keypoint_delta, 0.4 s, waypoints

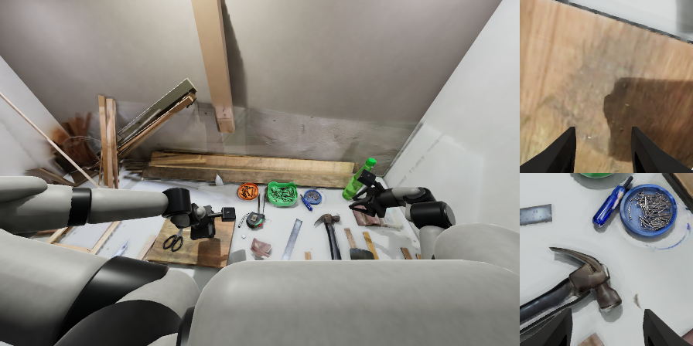R 334 521 356, -52 77 37, 58 0 82, 41. L -177 587 281, 11 99 9, 21 6 -98, 34. Base. Camera 670, 0 72 70, 100 0 0

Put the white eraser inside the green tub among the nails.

R500499500498500496503500504 L556500512474500482518501491 B500500500
